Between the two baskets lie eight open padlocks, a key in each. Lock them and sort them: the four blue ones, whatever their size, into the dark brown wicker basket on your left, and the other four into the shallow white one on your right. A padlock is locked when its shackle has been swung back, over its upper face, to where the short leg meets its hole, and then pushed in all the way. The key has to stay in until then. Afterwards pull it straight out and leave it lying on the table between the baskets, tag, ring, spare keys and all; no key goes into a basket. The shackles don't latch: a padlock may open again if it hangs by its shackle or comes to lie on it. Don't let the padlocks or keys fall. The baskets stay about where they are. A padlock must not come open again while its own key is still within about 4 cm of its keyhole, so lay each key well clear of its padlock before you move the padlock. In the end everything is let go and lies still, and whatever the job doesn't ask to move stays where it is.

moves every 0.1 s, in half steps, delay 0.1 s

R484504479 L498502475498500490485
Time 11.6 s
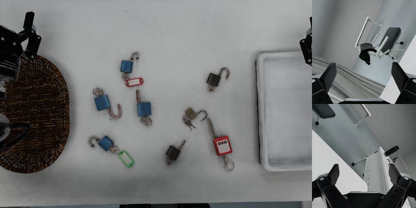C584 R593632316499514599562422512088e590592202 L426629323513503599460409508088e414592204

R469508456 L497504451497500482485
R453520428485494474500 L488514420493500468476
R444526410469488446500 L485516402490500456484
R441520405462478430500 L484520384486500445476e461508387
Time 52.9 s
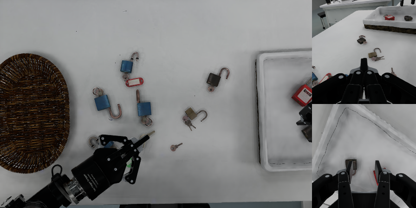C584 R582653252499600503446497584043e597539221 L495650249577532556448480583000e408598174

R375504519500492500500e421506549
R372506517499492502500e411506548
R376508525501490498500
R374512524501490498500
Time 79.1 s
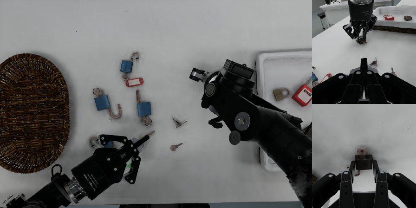C584 R538674286511594533408497539033e554572229 L495650249577532555448479583000e406597176

R498500499500500500469
R498500499500500500469
R498500499500500500469
hold
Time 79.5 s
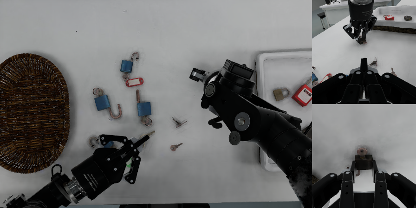C584 R538674286511594533408497539031e555571229 L495650249577532555448479583000e406597176

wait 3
R500474500498498499490
R500446500498496499490 L500498500
R497418503494458495490
R495408496488418490490
R487424481488406490490
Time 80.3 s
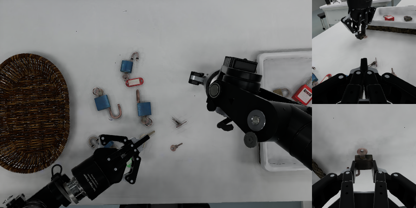C584 R536664283506596529401502516031e559560233 L495650249577532555449479583000e406597176

R475446467489404491490
R466468454492404494490
R466476454495404496490e511466499
R465484451497402497490e514476499
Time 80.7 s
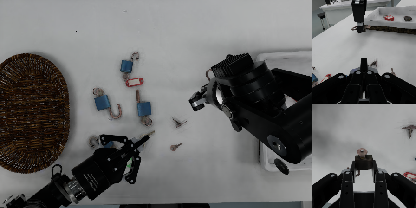C584 R531654275493597522417506445031e560545235 L495650249577532555449479583000e406597176

R464486450499404502490
R464486447502404504490
R464486447505402507490
R460486441511402509490e501480498 L483502496498504499500
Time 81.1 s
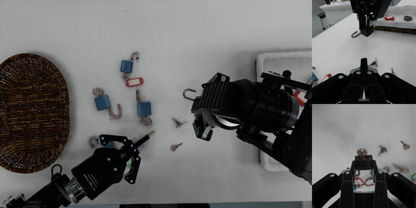C584 R523652264478597512477506403031e560540234 L495650249577532555449479583000e406596176

R457486439512402510490e503484497 L467504493497508497500
R459486440510422510490 L488512508497510500500
R465488448511440509490 L523514522497510500500
R480494471506468505490 L530504517500506497500
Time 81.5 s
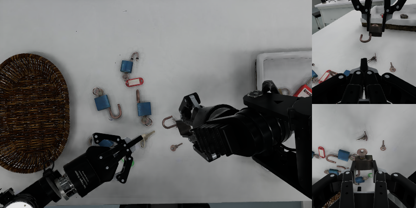C584 R515649252467594502539516409031e560537234 L492652249580533551453482586000e404595178

R495498493502492501490e507500501 L513500506
R502498504e510502500 L504500498
L505498497
L505498497
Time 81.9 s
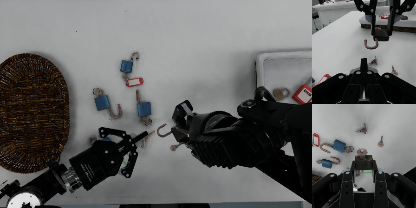C584 R513649250465594501547518414031e560536234 L495652251581532550454482587000e407597180

L504500498
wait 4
L526508516
L550518531
L545508527
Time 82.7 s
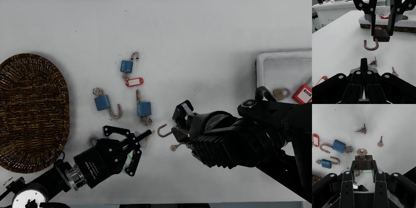C584 R513649250465594501547518414031e560536234 L498654252581532549454482587000e409598182

L527498517
L515474504
L512450495
L506446492
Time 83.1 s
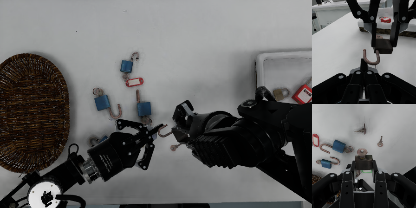C584 R513649250465594501547518414031e560536234 L504653255581532549454483587000e412600185

L502454494
L507478485
L513494475
L516510464
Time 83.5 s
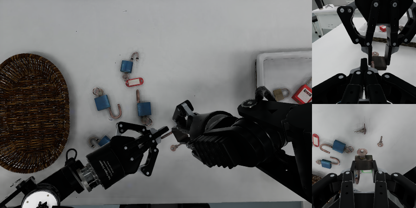C584 R513649250465594501547518414031e560536234 L506643252581532549454482587000e410599183

L518512463
L515516469
L513518475
L507518488
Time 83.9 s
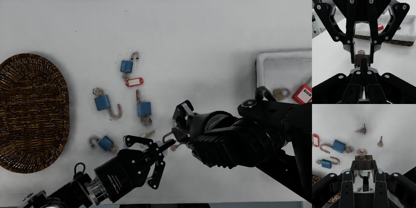C584 R513649250465594501547518414031e560536234 L510646246581532549455482587000e411600180

L501520496
L497512500
L500506500
L490496497
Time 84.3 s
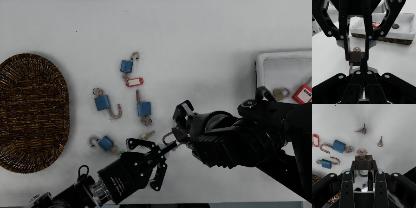C584 R513649250465594501547518414031e560536234 L511648245581531549454482587000e411601179

L482486493
L465492495
L453502497
L457518501
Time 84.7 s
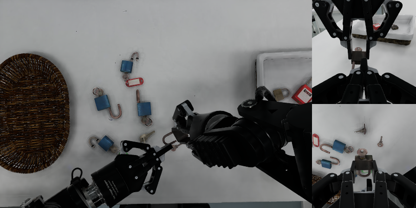C584 R513649250465594501547518414031e560536234 L507646244582531549455483587000e409599178

L471526504
L492520509
L511510515
L521504515
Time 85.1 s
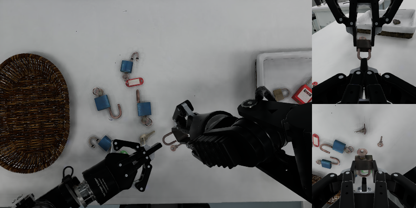C584 R513649250465594501547518414031e560536234 L503650245581532549454482587000e408598178

L521506512
L511506506
L503504503
R495500496 L485506493
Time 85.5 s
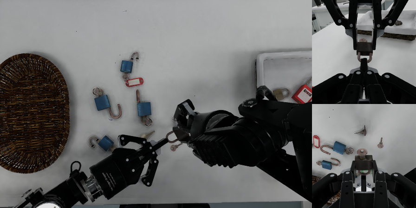C584 R514649251466594501547518413031e560536234 L506650247581532549454482587000e410600179

R495500496 L470508486
L458504479
R504502501 L454496478
R504502501 L470496486
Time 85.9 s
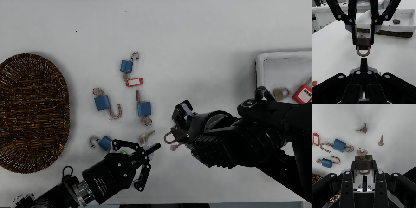C584 R513648250465594501547518414031e560536234 L501650243581531549454482587000e407598177

R503502500 L487502494
L494500501
L496500502
L496500502
L496500502
L496502502
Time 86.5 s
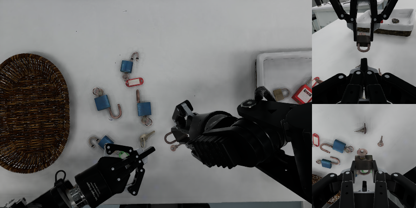C584 R513649250465594501547518414031e560536234 L499650242581532549455482587000e405596176

hold
hold
R500500500487534500490 L503492500496500507514
R500500500474568500490 L506482499494500513512
R500498503469590500490 L512468502494502513520
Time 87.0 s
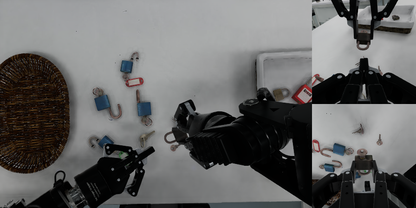C584 R513649250466594500530512405031e561537234 L498650242580537548455483588007e404595176

R502498501463604501490 L510470503492502516513
R502500501462608502490e555540496 L512468502492502516519
R502500504462608502490e555544493 L513468500492502516513
R503502503460608501490 L514470501493502515519
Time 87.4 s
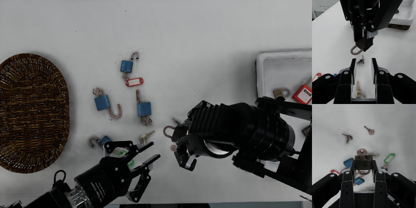C584 R513649249466594501455485412031e569543234 L500645242574550545457484589030e403593180

R503500503462606499490 L515466504495502512514
R503500503463606501490 L513476503499500504508
R503500503463608501490 L509488502
R503500500460608501490
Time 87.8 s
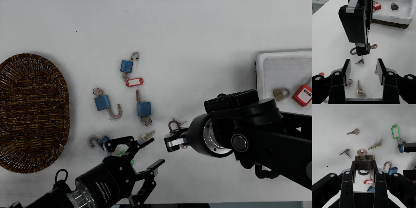C584 R513648249467594501407467481031e576549232 L501641242570557543458484590046e404594184

R503500500460606501490
R503502500463600501490
R503500500466594500490 Le497494513
R503500500472578500490e503498500 L516508508e509504520
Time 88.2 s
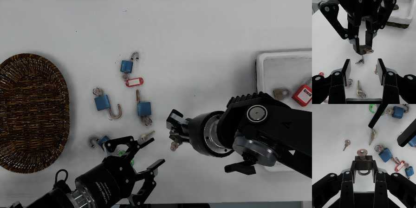C584 R512648250466594500425473561031e580554231 L501641242570557543458484589047e404594184

R501500498477564499490e497490503 L526518519
R499496507491532498490 L534522518
R496496505 L533522517
R497498503 L528516513
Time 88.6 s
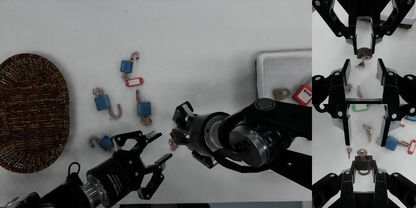C584 R513649249467594499453484587031e580554230 L506645245570557543458484589047e408596188

R497498503e489480507 L525512510
R497498503e489480507 L513506506500502500460
R499494507 L506500502500502500460
L503500500500500500467
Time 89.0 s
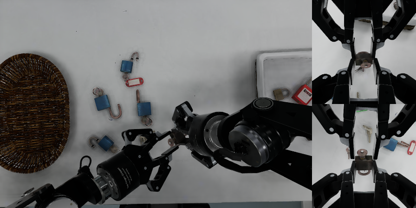C584 R512648250467594500452484586031e579552231 L509647247570557543459484590025e412598190

L501500498500500500484
L501500498500500500484
L500500500500500500484
hold
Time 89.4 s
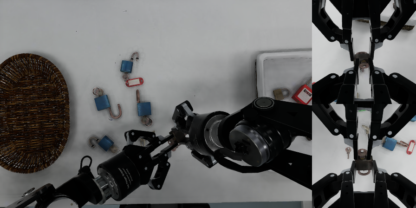C584 R512648250467594500453484587031e579552231 L510647247571557542459484590017e412598190

hold
hold
hold
L497498497
L492494494
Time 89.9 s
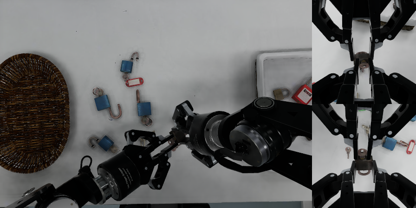C584 R512648250467594500453483587031e579552231 L510647247571557542459484590017e411598190

L485488490
L480484486
L476480482
L472478480
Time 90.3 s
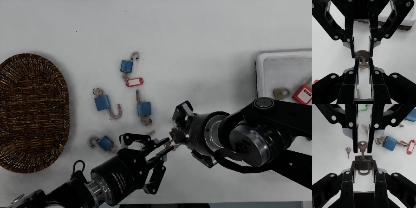C584 R512648250467594500453484587031e579552231 L507644244571557543459483590017e409597188

L505510463496494499490
L540540448494490498490
L572558438488486493490e558550470
L580566450486482491490e572554469
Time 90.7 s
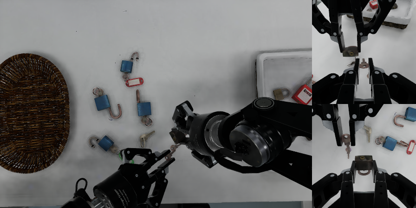C584 R512648250467594500453484587031e579552231 L509648237568557546454485587017e411599183

L586568480488482490490
L585568510488482490490
L566568521491486492490
L552564519494488492490
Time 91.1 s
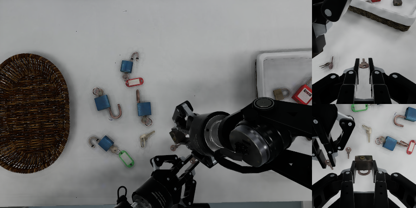C584 R512648250467594500453484587031e579552231 L524663235565557550442495581017e427608180

L530554514497490495490
L519542508495494496490e529504519
L509522505497498497518e513500519
L505504504502502501518
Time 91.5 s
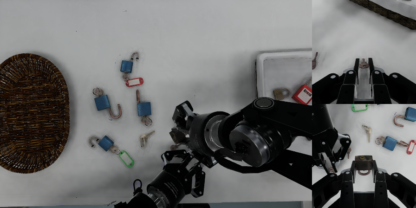C584 R512648250467594500453484587031e579552231 L529673238564557552437500578017e435611182

L506498499500500500514
L507498498
L504498498
hold
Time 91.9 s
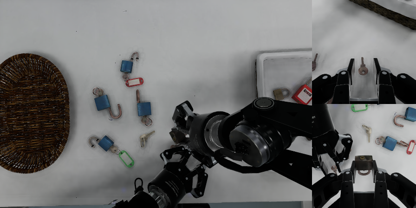C584 R512648250467594500453484587031e579551231 L529674238564557552437499578033e436610183

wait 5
R530502501499504494490 L495474496
R561502501499506489490 L492448494
R598504503499512479490 L474428507526518519500
R617502506499518473490 L459422518552536538500
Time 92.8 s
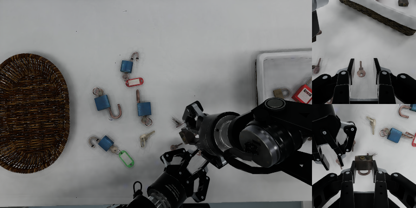C584 R521649249473596500455487588031e582549230 L529666237564557552440496580033e433609184

R626500505500522469490e519454492 L447436542562544551500
R626500505501524464490e507454495 L443454557561548561500
R625498509505522463490 L444466562553550567506e476424627
R623500505505522463490 L446472562547552572506
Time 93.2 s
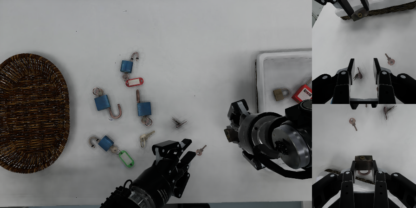C584 R543650250494600502466496594031e585543229 L520656243560559554473451583033e424603196

R625506502505524465490 L446478569540560571509
R570506500502514481490e490482502 L468484549523530545506
R572510500504512480490e482486506 L469482550523528547500e510518490
R578534509508512475490 L451518525510546570505e526470537
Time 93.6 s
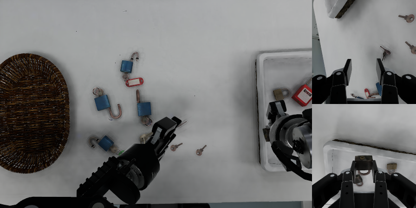C584 R567651250518598504481500598031e586541228 L510652254549570551532431565043e423586217

R574566504508516475490 L443516541507564586505
R541580495503510484490 L446504562505566576508
R519578492500506490490e457562514 L455504561495564566506
R509562495e457546511 L454518556487560559500
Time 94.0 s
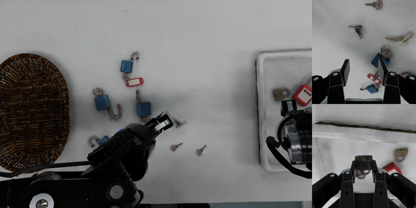C584 R579664252533594506490497599031e582549230 L499658258523592532586465538051e432574228

R503546500 L458516564486558555500
R503524500498498499514 L477530543492534532500
R503510497498498499513 L500536531501512511500
R503502500500500500511 L499532502e528506497
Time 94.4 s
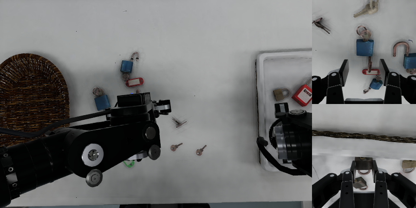C584 R579671252534594506490497599036e577556231 L492665267502598519599496510053e448562234

Re490496502 L500512497e514492501
Re489496504 L502496507
R501498506 L501496506
L499498504
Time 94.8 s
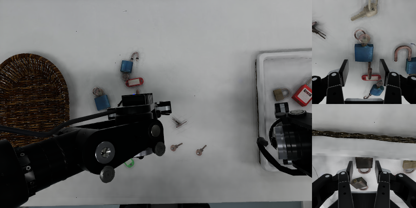C584 R579672251534594506490497599043e576555232 L492668267501598518600498509053e452563234

L499498504
hold
hold
hold
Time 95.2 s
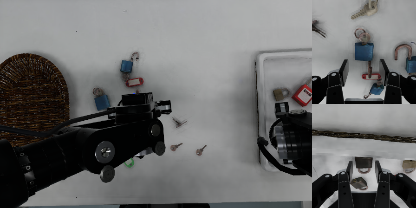C584 R579672251534594506490498599043e576555232 L492667267501598519600498509053e452563234

hold
hold
R498472499 L499518502
R498446499 L500536503
R493422502507496514500 L501540496
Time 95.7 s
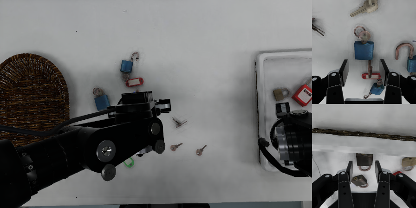C584 R579668251534594506490498599043e577551231 L491669268501598519600497509053e452564234

R486410501512494526500e552396478 L502534494
R470418499518496538500e560408464 L501522496
R454432496521494543500 L501514496e511500499
R443456487517498545500 L500508497498502499460e510494500
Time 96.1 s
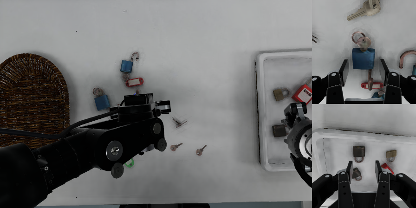C584 R573652251512598517486485598043e587535227 L491675268501598519600498509053e455568232

R436472486515500548500 L502500501501502498460
R430482484512502551493 L500500500500500500460
R431488480509506552493 L500500500500500500466
R426492480508508556488 L500500500500498500466
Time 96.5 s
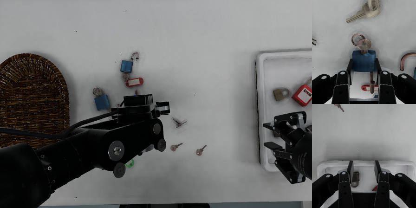C584 R558646249476593528493469595039e599534219 L492676268501598518600497508035e456567232

R424494479505510556492 L500500500500500500466
R423500478503516557488
R413504477501518558492
R399516471499522558488
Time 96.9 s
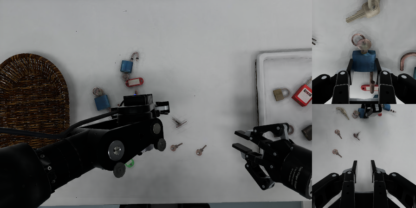C584 R541643247442572537516465592025e604545215 L492676268501598519600497508035e456567232

R389522468496526559491e487634487
R380530461497526551489e473650473
R380536461497530547493
R391530462496524536488
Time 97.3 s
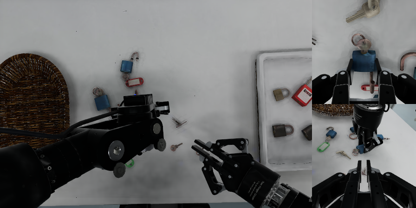C584 R518646244427544552546476585010e601570212 L492676268501598518600497508035e456567232

R409524466497516523492e453600451
R447510482500508510500e481556461
R486510486
hold
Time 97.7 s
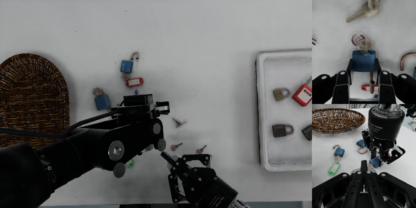C584 R504650239427535559557484580000e592587206 L492676268501598518600497508035e456567233

hold
L500476500
L500452500
L498442506500536500490
